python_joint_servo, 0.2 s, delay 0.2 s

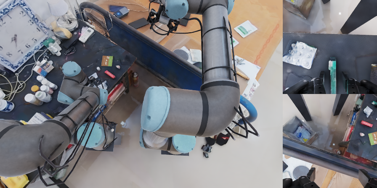R joints 87 -83 86 -90 -83 11, 536 -83 1000, -4 13 -99, 25 96 12, 88. L joints 85 -99 151 -142 -90 -63, 286 326 711, 0 1 -100, -84 54 1, 40. Camera -32 -13 1698, 30 1 -95, 5 -100 1
right.servo_j([1.513, -1.453, 1.508, -1.577, -1.442, 0.192])
right.gripper.move(0.088)
left.servo_j([1.477, -1.726, 2.637, -2.481, -1.570, -1.097])
left.gripper.move(0.040)

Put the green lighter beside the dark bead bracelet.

left.gripper.move(0.000)
